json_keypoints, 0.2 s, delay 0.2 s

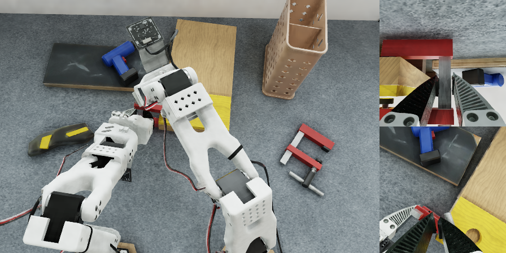R 280 43 125, 48 26 -84, 53 -85 4, 0. L 262 90 49, 74 -10 -66, 13 99 0, 12. Camera 3 5 560, 42 -3 -91, 3 -100 5
{"right": {"points": [221.9, 11.8, 225.6, 274.3, 51.6, 124.7, 284.9, 34.6, 125.5]}, "left": {"points": [172.4, 102.5, 128.6, 263.9, 105.8, 49.4, 259.6, 74.6, 49.5]}}

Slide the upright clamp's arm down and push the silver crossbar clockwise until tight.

{"right": {"points": [234.0, -14.6, 220.7, 289.6, 20.1, 119.6, 298.6, 2.3, 120.4]}, "left": {"points": [172.7, 102.4, 129.7, 262.9, 100.1, 50.0, 260.2, 80.3, 50.0]}}
